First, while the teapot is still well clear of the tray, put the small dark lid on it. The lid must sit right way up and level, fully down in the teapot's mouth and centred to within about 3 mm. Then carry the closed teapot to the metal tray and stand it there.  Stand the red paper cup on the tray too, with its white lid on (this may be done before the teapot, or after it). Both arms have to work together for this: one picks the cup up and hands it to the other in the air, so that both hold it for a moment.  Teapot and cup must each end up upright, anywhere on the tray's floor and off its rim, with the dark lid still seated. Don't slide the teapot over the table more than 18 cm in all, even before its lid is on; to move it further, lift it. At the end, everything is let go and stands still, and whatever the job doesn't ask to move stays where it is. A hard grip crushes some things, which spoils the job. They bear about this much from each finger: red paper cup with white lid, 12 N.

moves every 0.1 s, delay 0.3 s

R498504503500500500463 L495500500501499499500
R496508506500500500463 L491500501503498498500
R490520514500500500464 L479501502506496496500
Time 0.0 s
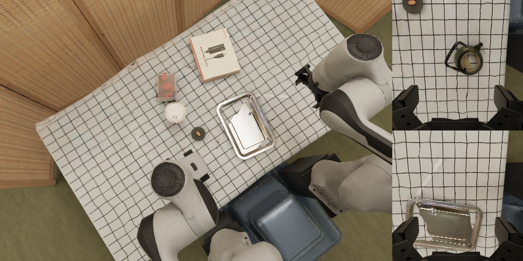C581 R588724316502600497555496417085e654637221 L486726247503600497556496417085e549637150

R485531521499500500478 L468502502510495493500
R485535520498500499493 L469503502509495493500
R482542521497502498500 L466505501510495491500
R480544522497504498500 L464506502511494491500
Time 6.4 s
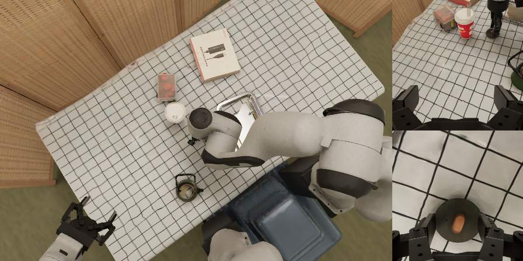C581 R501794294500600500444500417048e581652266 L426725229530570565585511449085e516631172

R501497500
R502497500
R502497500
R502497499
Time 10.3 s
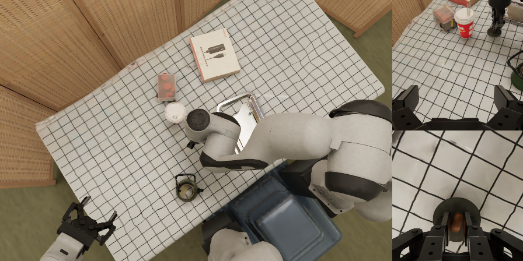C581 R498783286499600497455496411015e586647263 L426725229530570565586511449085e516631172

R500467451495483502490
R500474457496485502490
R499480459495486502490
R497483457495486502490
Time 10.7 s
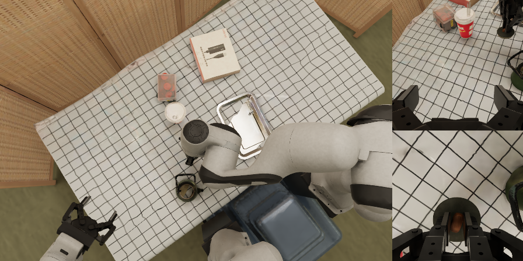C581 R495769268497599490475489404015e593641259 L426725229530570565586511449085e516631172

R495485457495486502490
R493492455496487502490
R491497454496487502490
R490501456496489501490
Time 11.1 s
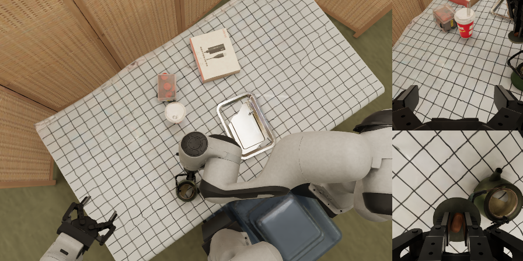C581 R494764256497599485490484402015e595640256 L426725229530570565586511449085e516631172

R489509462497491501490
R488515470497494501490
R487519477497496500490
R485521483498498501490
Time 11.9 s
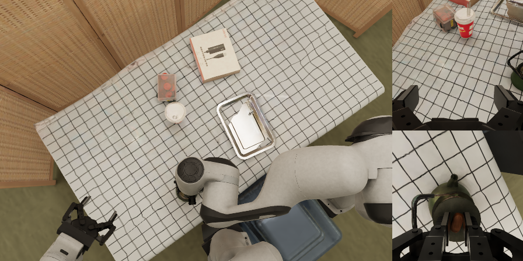C581 R493767237499598480508480402015e593641254 L426725229530570565586511449085e516631172

R487515494
R487514495
R487513495
R487512496
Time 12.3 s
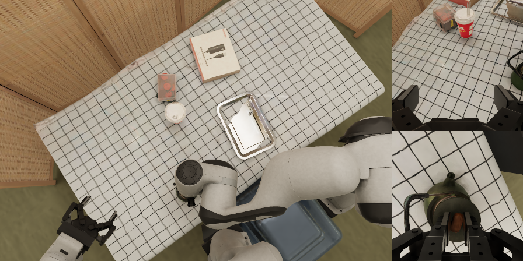C581 R493770235499598480508480402015e591642254 L426725229530570565586511449085e516631172

R488510497
R488508497
R488507497
R488507498
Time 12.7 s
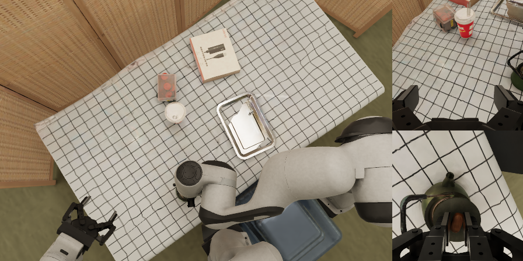C581 R492772235499598479508479402015e589643254 L426725229530570565586511449085e516631172

R488506498
R489506498
R492505499
R496504500
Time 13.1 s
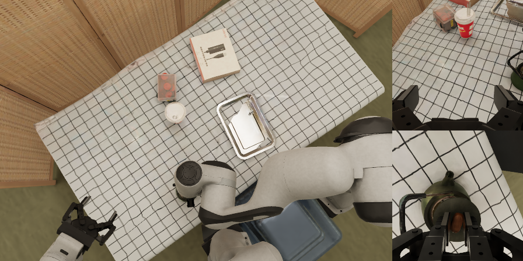C581 R491772234498598479508479402015e589644254 L426725229530570565586511449085e516631172

R499501501
hold
R501497501
R502497501
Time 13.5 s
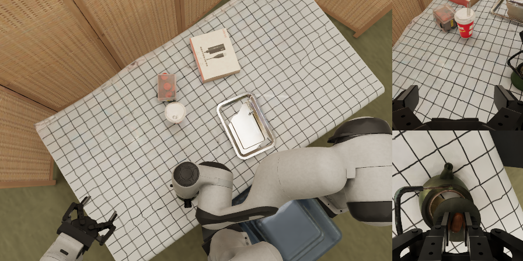C581 R489774234498598479508479403015e587645254 L426725229530570565586511449085e516631172

R502497500
R502498500
R502498501
R502498501
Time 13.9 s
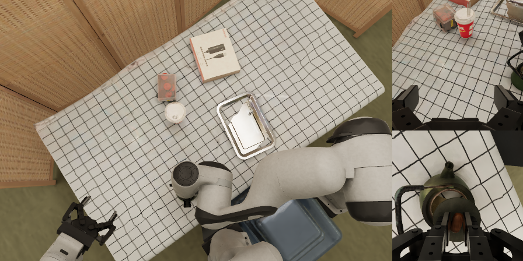C581 R489774234498598479507479402015e586645254 L426725229530570565586511449085e516631172

R502498501
R502498501
R502498501
R502498501
R502498501
R503498501
R503499501
R503500501
R504500501
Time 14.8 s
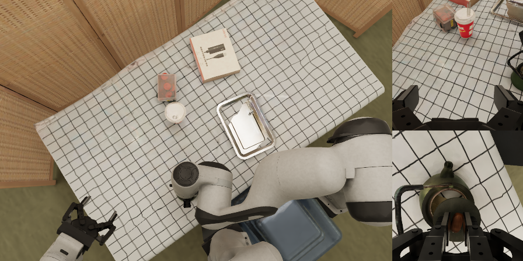C581 R489774234497598479507479402015e586645254 L426725229530570565586511449085e516631172

R504501501
R504501501
R503500501
hold
hold
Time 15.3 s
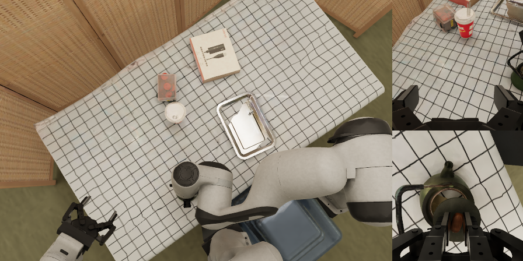C581 R489774234497598479507479402015e587645254 L426725229530570565586511449085e516631172

hold
hold
hold
hold
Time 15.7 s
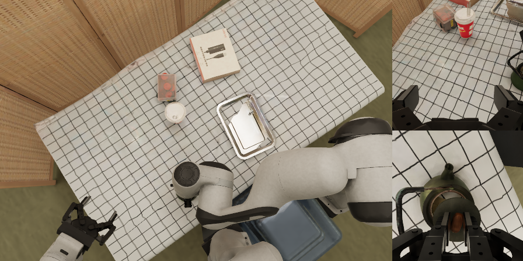C581 R490774234498598479507480402015e587645254 L426725229530570565586511449085e516631172

R500507500
R500515499
R499521499
R497526498
R494525499
R492524500
R491521502
R491518504
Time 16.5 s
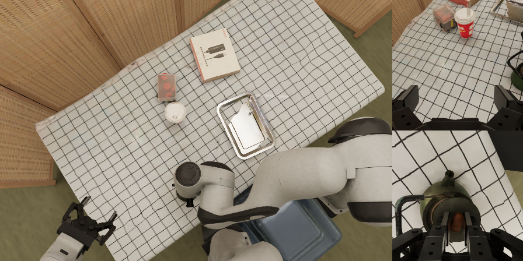C581 R492777234499598479507479402015e586645254 L426725229530570565586511449085e516631172

R491516506
R491516507
R492516507
R492517506
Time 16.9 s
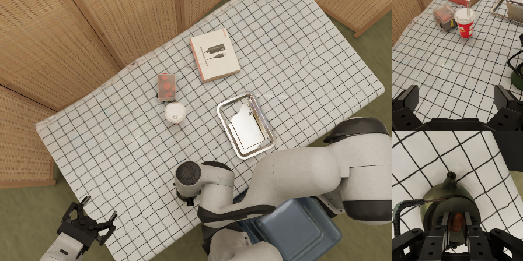C581 R492779235499598479506479402015e585646254 L426725229530570565586511449085e516631172

R493518505501497501490
R493520504501497501490
R493521502505497501490
R492522501508498500490
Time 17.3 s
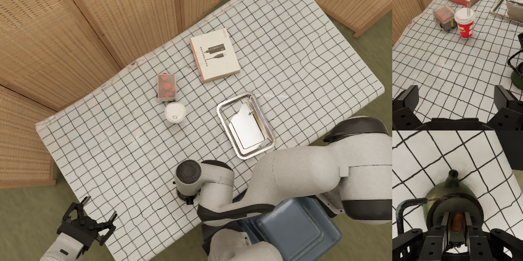C581 R492779236499598480505480402015e585646254 L426725229530570565586511449085e516631172

R492523500511499500490
R492524499512499499490
R493523499513499499490
R493523499512499499490
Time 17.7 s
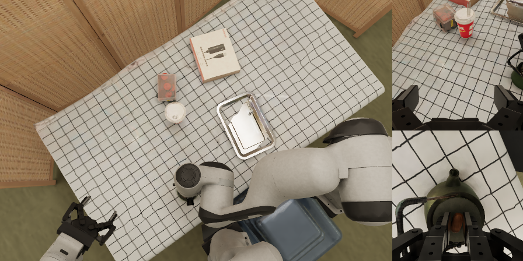C581 R491780236499599486507486401015e585646253 L426725229530570565586511449085e516631172

R493522500508500498490
R493522501505500498490
R493521502
R493522502
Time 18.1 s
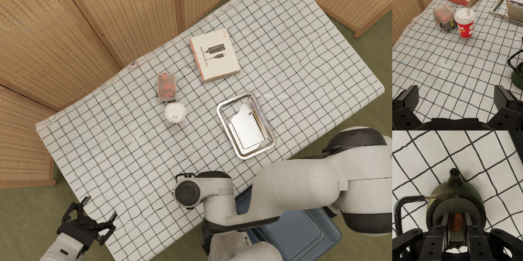C581 R491781235499600498507498400015e584647249 L426725229530570565586511449085e516631172

R500500500500500500490
hold
hold
hold
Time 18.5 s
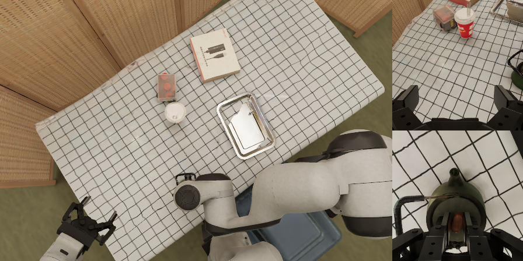C581 R491781235499600499507499400014e584646248 L426725229530570565586511449085e516631172

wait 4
R497494500497500500490
R493489499493499500490
R493487498489499500490
R494487495486499501490
R494491494484499501490
R496496493484499502490
R497503493487498501490
R498508493491498501490
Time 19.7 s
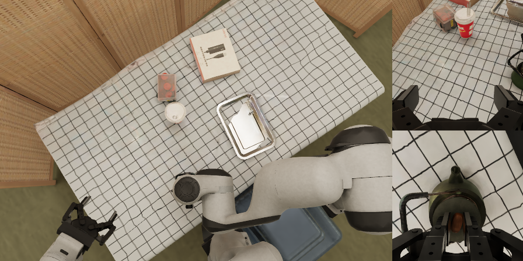C581 R490777236498600490506490401014e585646251 L426725229530570565586511449085e516631172

R498512492494499501490
R497515490496499501490
R495520489496499501490
R492525490496499502490
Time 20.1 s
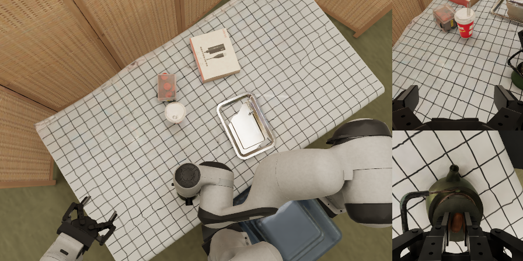C581 R491777236498599483507483402014e586645253 L426725229530570565586511449085e516631172

R491525492496499502490
R490523494496499502490
R491520496496499502490
R492520499496499502490
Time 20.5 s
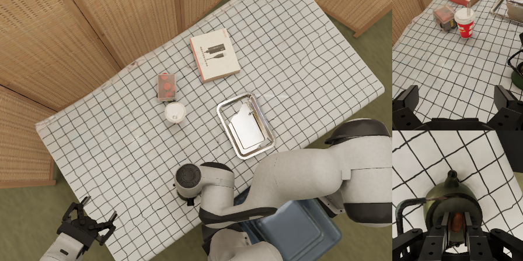C581 R492780236499598482507483402014e585646253 L426725229530570565586511449085e516631172

R493521501496499502490
R493522503496499502490
R493523504496499501490
R494523505497500501490
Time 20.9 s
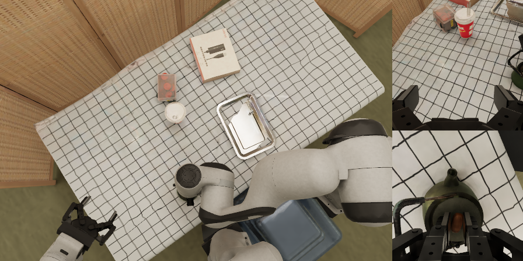C581 R492780236499598482507482402014e585646254 L426725229530570565586511449085e516631172

R494523505
R494523505499500501490
R494524503502499501490
R494525503506499500490
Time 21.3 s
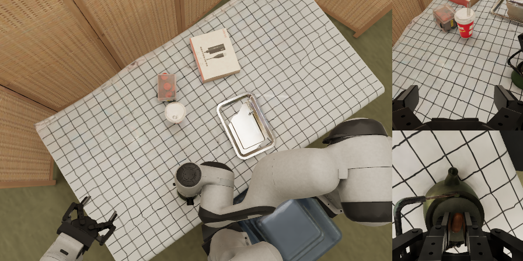C581 R491780236498598482507482402014e584647253 L426725229530570565586511449085e516631172

R494526501510499500490
R494525499512500499490
R491522495512500500490
R491520494512500499490
R491519494508500499490
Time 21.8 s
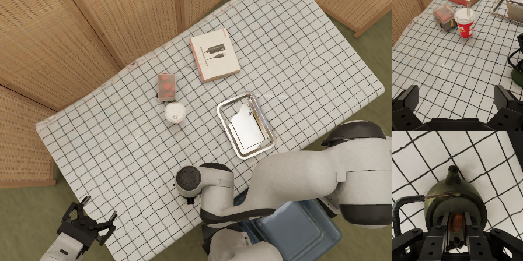C581 R492783237500599490508490401014e584647251 L426725229530570565586511449085e516631172

R491519495504500499490
R491520496
R491520498
R500500500500500500490
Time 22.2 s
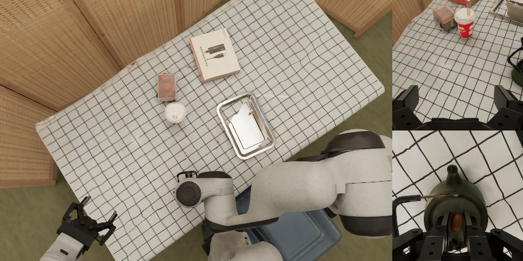C581 R492783236499600499507499400014e583647248 L426725229530570565586511449085e516631172

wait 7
R500500500500500500530
R500500500500500500530
R500500500500500500530
R500500500500500500521
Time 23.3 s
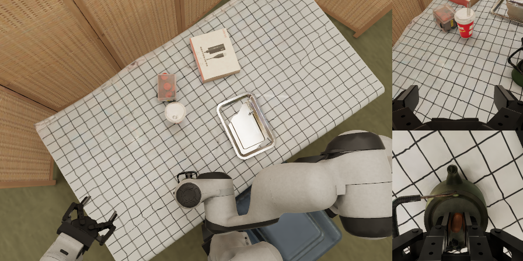C581 R492783236499600499507499400014e583647247 L426725229530570565586511449085e516631172

R500500499500500500509
hold
hold
hold
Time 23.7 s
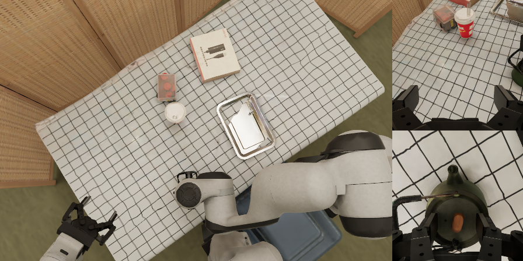C581 R492783237499600499507499400044e584647247 L426725229530570565586511449085e516631172

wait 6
R500495501499500500500
R500491501498500499500
R501479505494499497500
R502468509490498495500
R501458517483496493500
R498453523479495492500
R495456532476494491500
